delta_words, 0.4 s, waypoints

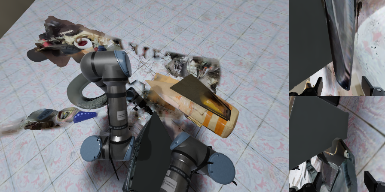R -120 919 -412, 38 43 82, 13 85 -51, 75. L 8 942 197, 65 38 -66, -27 93 27, 70. Camera 1017, -7 92 38, 100 7 0

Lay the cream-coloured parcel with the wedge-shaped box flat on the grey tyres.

R right 27 up 102 away 41 tipnear 13 ccw 4 tipleft 3 L left 27 up 28 away 50 tipaway 2 ccw 9 tipleft 1 open 1
